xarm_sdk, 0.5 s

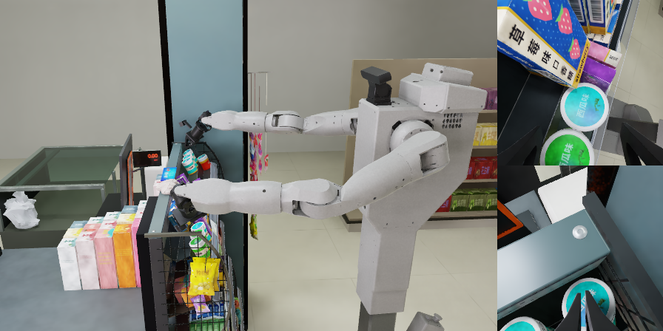R 822 -742 142, 56 -32 -76, -50 -87 0, 4. L 788 87 118, -14 -64 -75, -87 -28 40, 65. Base. Camera 760 1517 846, -11 -93 -34, -99 12 0
right.set_servo_cartesian([821.6, -741.8, 142.0, 179.9, -40.1, -29.9])
right.set_gripper_position(35)
left.set_servo_cartesian([787.7, 87.3, 117.6, 152.0, -31.5, -56.7])
left.set_gripper_position(613)
base.move(0.0, 0.0, 0.0)

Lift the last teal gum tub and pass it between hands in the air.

right.set_servo_cartesian([817.3, -747.9, 139.5, 179.4, -40.0, -30.7])
right.set_gripper_position(34)
left.set_servo_cartesian([787.7, 87.3, 117.8, 152.0, -31.5, -56.7])
left.set_gripper_position(623)
